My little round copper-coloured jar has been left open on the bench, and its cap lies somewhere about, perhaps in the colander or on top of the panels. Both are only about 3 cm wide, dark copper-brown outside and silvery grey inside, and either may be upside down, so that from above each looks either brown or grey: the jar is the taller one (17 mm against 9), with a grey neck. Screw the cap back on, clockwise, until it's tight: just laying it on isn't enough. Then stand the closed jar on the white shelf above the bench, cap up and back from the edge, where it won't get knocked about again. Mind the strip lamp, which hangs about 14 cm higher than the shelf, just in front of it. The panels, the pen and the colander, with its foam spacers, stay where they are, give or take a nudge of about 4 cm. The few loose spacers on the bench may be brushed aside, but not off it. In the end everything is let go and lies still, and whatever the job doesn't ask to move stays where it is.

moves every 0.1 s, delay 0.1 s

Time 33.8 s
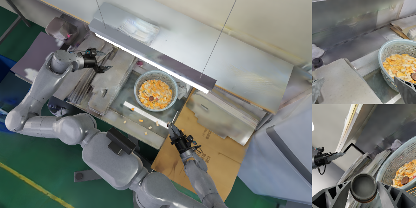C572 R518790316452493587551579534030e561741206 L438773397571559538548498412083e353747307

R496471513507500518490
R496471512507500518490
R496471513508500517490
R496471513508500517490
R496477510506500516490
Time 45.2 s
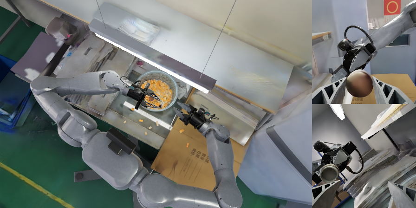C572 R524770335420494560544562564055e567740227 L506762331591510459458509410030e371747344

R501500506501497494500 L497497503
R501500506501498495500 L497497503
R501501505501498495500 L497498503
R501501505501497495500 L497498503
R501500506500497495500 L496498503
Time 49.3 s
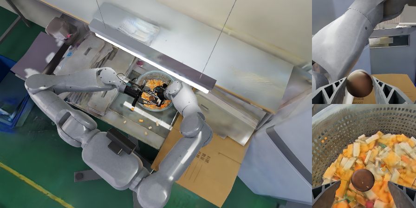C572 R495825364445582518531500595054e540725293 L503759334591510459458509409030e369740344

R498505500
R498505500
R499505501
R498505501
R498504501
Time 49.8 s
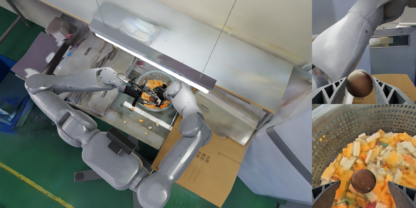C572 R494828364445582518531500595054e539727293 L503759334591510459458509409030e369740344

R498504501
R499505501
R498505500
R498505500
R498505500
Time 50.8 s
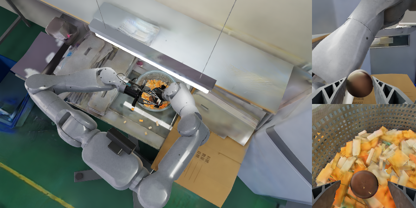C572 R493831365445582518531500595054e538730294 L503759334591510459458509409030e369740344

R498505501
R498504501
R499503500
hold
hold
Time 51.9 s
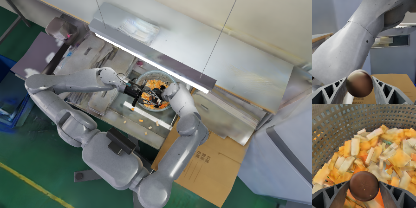C572 R492833365446582518532500595033e538731294 L503759334591510459458509409030e369740344

R500500500500500500468
R500495499498502503490
R500490499497505506490
R502483499496509510490
R503478497494511513490
R507474495494512515490
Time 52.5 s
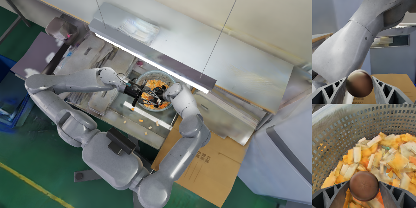C572 R492828364439577519539509592033e541731292 L503759334591510459458509409030e369740344

R509473493494513515490
R510473490494513514490
R510473489494512514490
R512473488494512515490
R513474488494512515490
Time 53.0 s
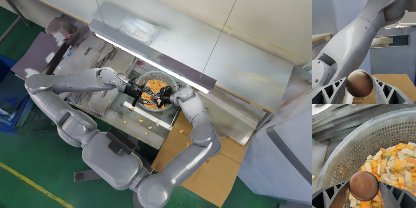C572 R495815360425561526552530580033e551729282 L503759334591510459458509409030e369740344

R513475486494512514490
R513475486494512514490
R513476485494513515490
R514476485494513515490
R514477484493512514490
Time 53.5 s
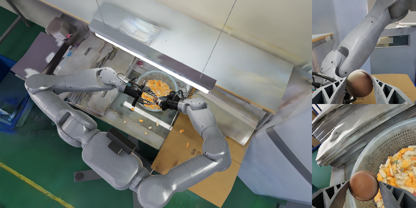C572 R500804353418544536556553563033e560728269 L503759334591510459458509409030e369740344

R515477484494512514490
R514477484494512515490
R515478483494513515490
R515478483494513514490
R515479482494512514490
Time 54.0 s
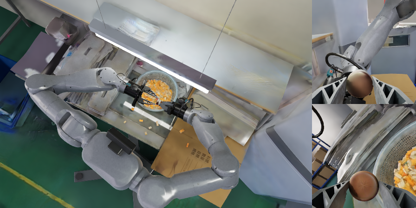C572 R506793345418528550551574544033e567727252 L503759334591510459458509409030e369740344

R516480482494512514490
R516480481494512514490
R515480481494513515490
R515480481494513515490
R515481481493512514490
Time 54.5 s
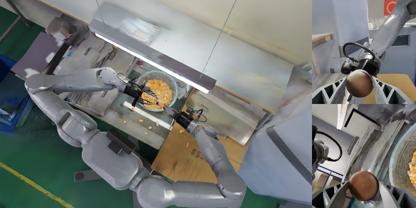C572 R512783336425513564537589525033e569727233 L503759334591510459458509409030e369740344

R516480482494512514490
R516480481494513515490
R516481480494513515490
R516480481494512514490
R517480481495512514490
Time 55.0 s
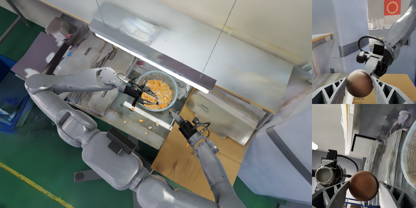C572 R519774327437504578516598508033e565727213 L503759334591510459458509409030e369740344

R514483485496511513490
R511487488496510511490
R505492493498506506490
R502496497500502502490
hold
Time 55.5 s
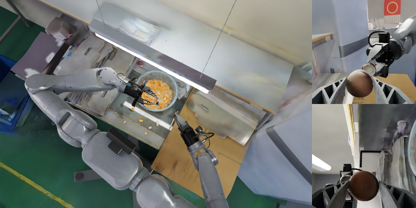C572 R524768321449500586500600500033e558729198 L503759334591510459458509409030e369740344

hold
hold
L502503500499500500490e502505501
L509510498497499498490e506517502
L518518493494498497490e513530503
L526523483492499496490e520537505
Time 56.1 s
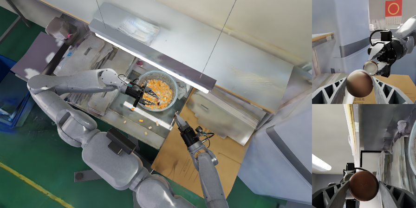C572 R524768321449500586500600500033e558730198 L505762334591508460460507409030e371744344

L529523475492501496490e524537506
L526519471494502497490e524531505
L517511478496502498490e517520503
L507504489498502499490e508508502
L502501498
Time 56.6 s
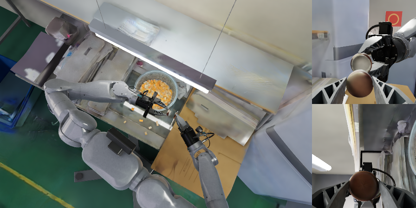C572 R524768321449500586500600500033e558730198 L516771324591500459459500409030e380758346

hold
hold
hold
L501498499
L502496499
L503495498
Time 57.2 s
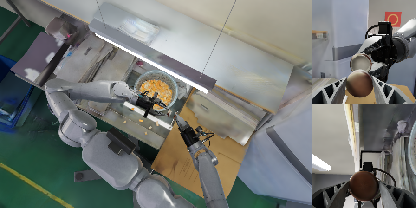C572 R524768321449500586500600500033e558730198 L517771323591500459459500409030e381759346

L504495498
L504495498
L503495499
L504496498
L505497498
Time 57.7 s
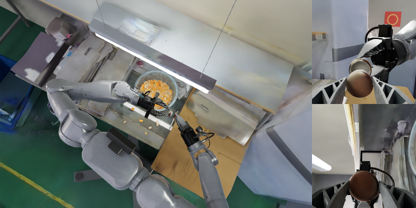C572 R524768321449500586500600500033e558730198 L518769323591500459459500409030e382759347

L505497498
L504498498
L504499498
L504500498
L505500497
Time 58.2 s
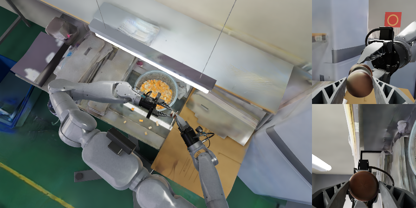C572 R524768321449500586500600500033e558730198 L520768322591500458458500409030e384761347

L505500498
L505501498
L504501499
L505501497
R497499499 L500500500
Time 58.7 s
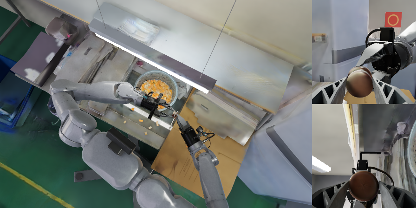C572 R525768321450500586500600500033e558730198 L523768321591500459459500409030e385763347

R496499499 L500500500
R495499499
R496499499
R496499500
R496499500
R496499499 L500500500514500494490
R496499499 L500500500527500488490
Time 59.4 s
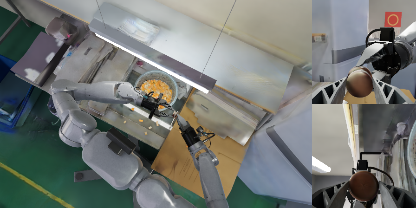C572 R525768321450500587500600500033e558730198 L523768321591500458459505409030e386763347

R496499499 L500500500532499486490
R496499499 L499500500532499486490
R496499499 L499501500531500486490
R496499499 L499501501531500486490
R497499499 L500500501532500486490
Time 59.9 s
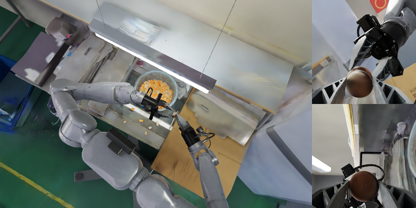C572 R525768321450500586500600500033e558730198 L523768321591500459468563429030e385762348

L500501501532499486490
L502501502532499486490
L503501501531499486490
L502500501531499486490
L501500501531500486490
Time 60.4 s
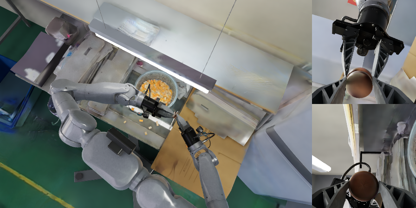C572 R525768321450500586500600500033e558730198 L523768320591500459490597479030e385762348

R498499500 L500500502531500486490
R498499500 L499500502531499486490
R498500500 L499500502532499485490
R498500500 L500500502532500486490
L500501502531500486490
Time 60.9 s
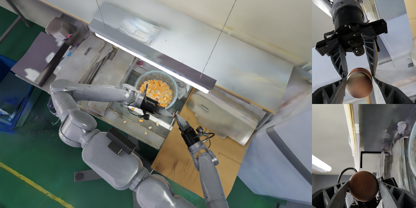C572 R525768321449500586500600500033e558730198 L523768321591500458517591537030e385762347

L500501501532499486490
L500501501532499486490
L500500501532500486490
L500500501532500486490
L500500500500500500490
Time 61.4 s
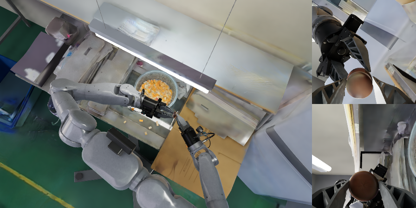C572 R525768321449500586500600500034e558730198 L523768321591500459536548580031e385761348

L500500500500500500490
L499500500508500496490
L498500501504500498490
hold
hold
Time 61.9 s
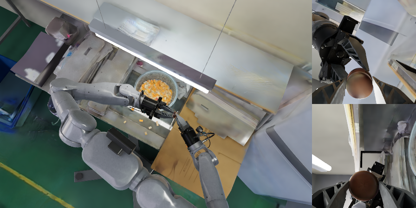C572 R524768321449500586500600500033e558730198 L523768321591500458538542582030e385761348

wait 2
L500500501504500498490
L500500501508500497490
L500500500500500500490
L500500500500500500490
hold
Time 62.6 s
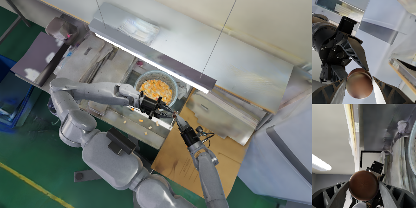C572 R524768321449500586500600500033e558729198 L523768321591500458539539584030e385761348

hold
hold
hold
L500500500500500500519
L500500500500500500519
L500500500500500500517
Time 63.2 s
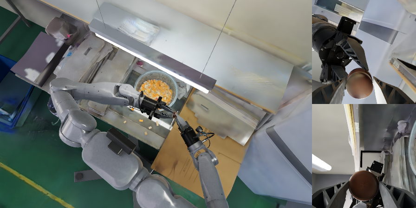C572 R524768321449500586500600500033e558730198 L523768321591500458539538584039e385761348

hold
hold
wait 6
R506495499498500496490
R513490497497500492490
R524478499497500487490
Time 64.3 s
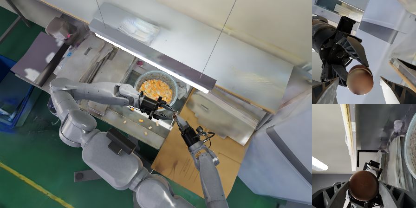C572 R525768320448505585504600497033e557730197 L523768321591500458539538584048e385761348

R532474502495500483490
R539468506496500480490
R543467508496500480490
R544467511495500481490
R543467513495499480490
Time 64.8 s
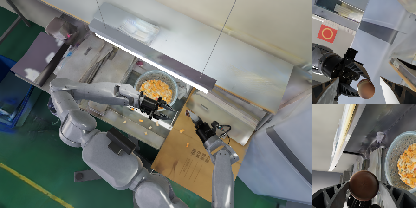C572 R541757322452529583532594486033e555729193 L523768321591500458539538584048e385761348

R542467514494499480490
R542468515494499480490
R541468516494498480490
R540469517494498480490
R532474515495499483490
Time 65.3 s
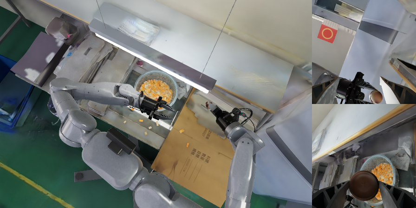C572 R563744328464554576562575476033e561721204 L523768321591500458539538584048e385761348

R524480512496499485490
R512489506498499492490
R503494503
hold
hold
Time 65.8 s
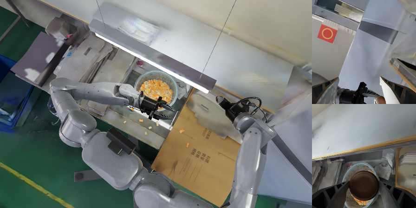C572 R571738331473563573573563474033e563714212 L523768321591500458539538584048e385761348

R503500502500500499490e500498503
R511502508499501498490e502495508
R523506515498503496490e503491517
R533511521498503494490e504488525
R541515525497503492490e504485532
R547516527496503489490e503484539
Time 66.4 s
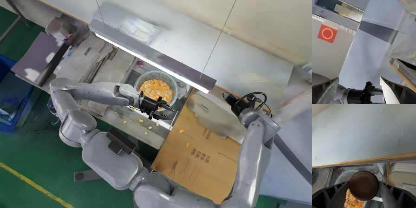C572 R582740337480565573577557470033e564710219 L523768321591500458539538584048e385761348

R548516527494502486490e501484544
R547515526493501485490e498485548
R545512525493499483490e495486550
R541508523492498482490e492489550
R534504521491497483490e490492548
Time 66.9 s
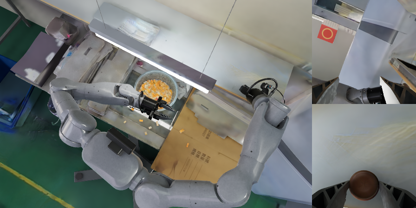C572 R606747349500575566588532465033e564703240 L523768321591500458539538584048e385761348

R527500519491496484490e488494545
R520497516492496485490e488496539
R514494513493497487490e488497531
R509494510495497491490e490499524
R505496507497498494490e494500515
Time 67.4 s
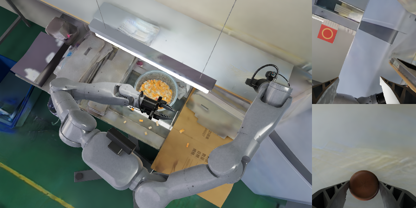C572 R618746356516581556595504468033e559701259 L523768321591500458539538584048e385761348

R502499503499500497490e497500506
hold
hold
hold
hold
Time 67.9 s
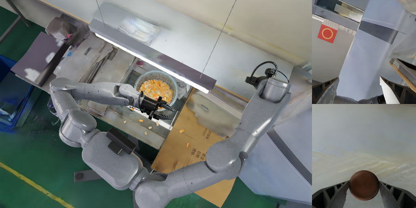C572 R619745357518582555595500468033e558700262 L523768321591500458539538584048e385761348

R501502500
R501503500
R500505499
R500506499
R499504500e497497503
R499503501e496496505
R500503500
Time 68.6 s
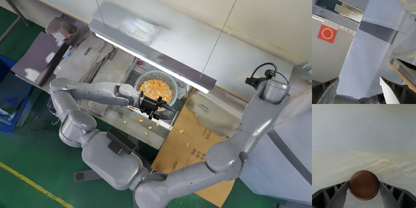C572 R619748357518581555595501468033e558700261 L523768321591500458539538584048e385761348

R499504501
R499505501
R499504500
R499504500
R500504500e497497504
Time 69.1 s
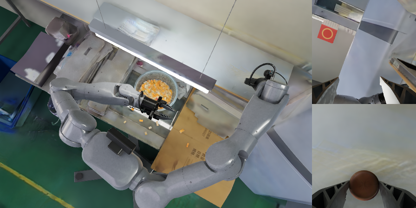C572 R619749357519582555595500468033e558700261 L523768321591500458539538584048e385761348

R500505500e496497504
R500505500
R498503502
R498503501
R499505501
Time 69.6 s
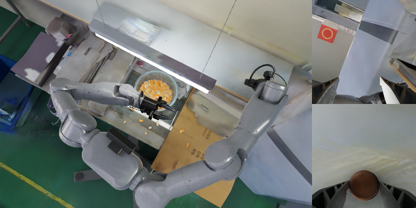C572 R619751357519581555595500468033e557699262 L523768321591500458539538584048e385761348

R499505501
R500506500
R499504500
R499504500e496497504
R500500500
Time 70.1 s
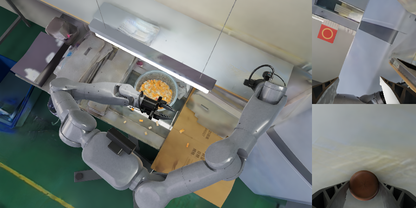C572 R619752358518581556595500468033e557699262 L523768321591500458539538584048e385761348

R500500500500500500490
hold
hold
hold
hold
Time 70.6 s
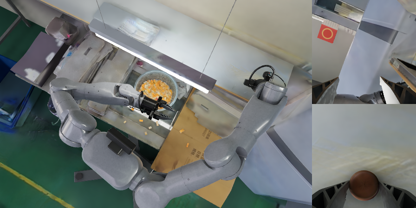C572 R619752358518581556595501468033e556698262 L523768321591500458539538584048e385761348

R499501500500500500521
R499500500500500500521
R500500500500500500518
hold
hold
hold
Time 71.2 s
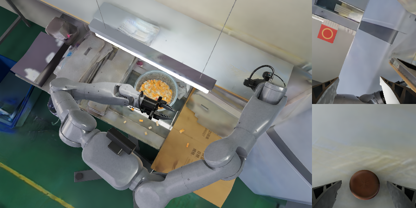C572 R619752358518581556595501468052e557697261 L523768321591500458539538584048e385761348

hold
R498496496501500500500
R497492491503500499500
R494484483505500499500
R493479476506499498500
R491474472507499498500
R491473468507500498500
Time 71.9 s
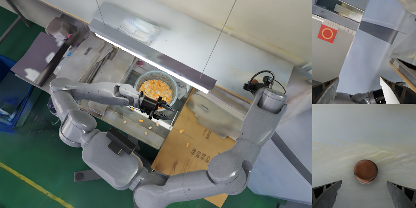C572 R616746351520577561595500469052e557692249 L523768321591500458539538584048e385761348

R492477474506500498500
R494482480506500499500e496492469
R497492490503500500500e496495485
R500497495
hold
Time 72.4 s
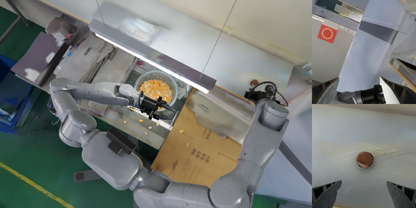C572 R614738341522571567595501469052e556688233 L523768321591500458539538584048e385761348

hold
hold
hold
hold
hold
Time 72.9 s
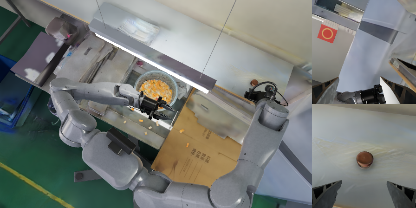C572 R614738341522571567595501469052e556688233 L523768321591500458539538584048e385761348

hold
hold
hold
hold
hold
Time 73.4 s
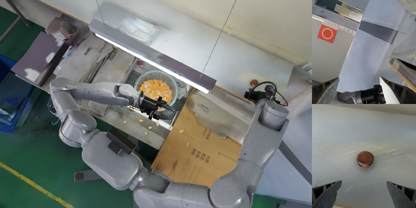C572 R614738341522571567595501469052e556688233 L523768321591500458539538584048e385761348

hold
hold
hold
